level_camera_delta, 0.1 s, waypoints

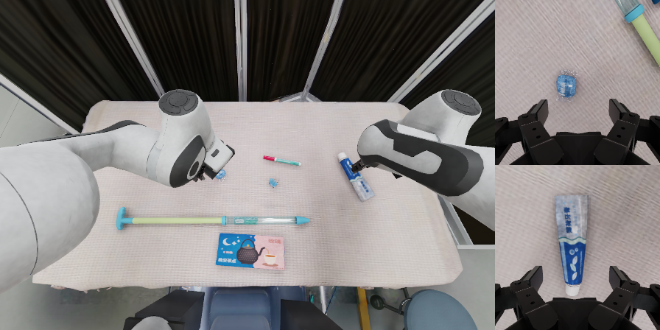R 392 637 255, -1 100 1, -91 0 -42, 80. L -119 628 241, 1 100 0, -61 0 -79, 73. Camera 749, 0 93 37, 100 0 0

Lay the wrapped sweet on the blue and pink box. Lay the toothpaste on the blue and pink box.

R504504504498502499499 L514514518500500501501
